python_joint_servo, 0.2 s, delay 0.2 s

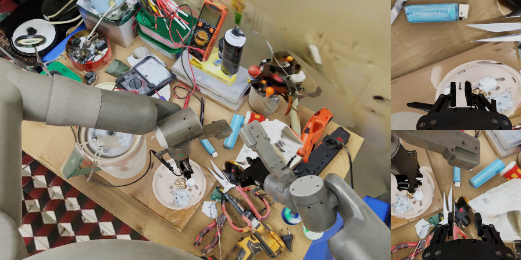R joints 58 31 -84 -97 61 44 0, 415 59 140, 26 58 -77, 91 -42 0, 33. L joints -71 46 106 -95 -122 52 42, 355 204 39, 0 0 -100, -46 -89 0, 14. Camera 126 11 937, 35 23 -91, 55 -84 0
right.servo_j([1.008, 0.540, -1.466, -1.700, 1.068, 0.760, -0.006])
right.gripper.move(0.033)
left.servo_j([-1.240, 0.810, 1.858, -1.663, -2.125, 0.904, 0.728])
left.gripper.move(0.014)

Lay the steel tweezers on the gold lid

left.servo_j([-1.331, 0.812, 1.861, -1.597, -1.845, 1.057, 0.408])
left.gripper.move(0.017)
